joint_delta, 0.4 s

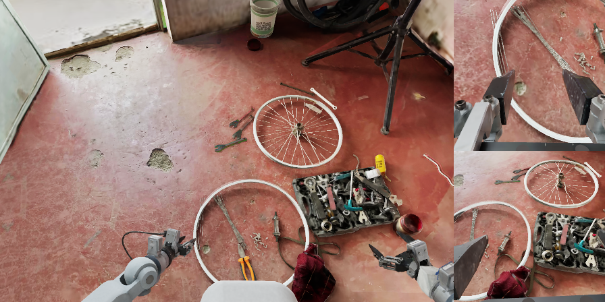R joints -133 51 108 123 52 -33 -51, 303 -442 523, 75 32 -58, 39 -92 1, 101. L joints 90 -27 -16 -128 -78 25 -22, 351 184 268, 55 -37 -74, -22 -93 30, 46. Camera 42 34 1524, 49 1 -87, 2 -100 0

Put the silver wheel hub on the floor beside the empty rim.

L268270710607488587363498
